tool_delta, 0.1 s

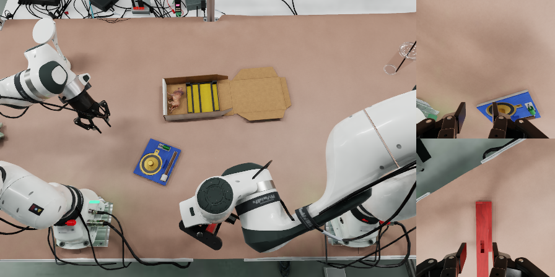R 10 830 51, 0 100 -4, -88 1 47, 40. L -430 906 382, 32 86 -40, 77 1 64, 40. Camera 1037, -1 94 34, 100 1 0

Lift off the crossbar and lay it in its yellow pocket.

R484497498498495501500 L500500500500500500499
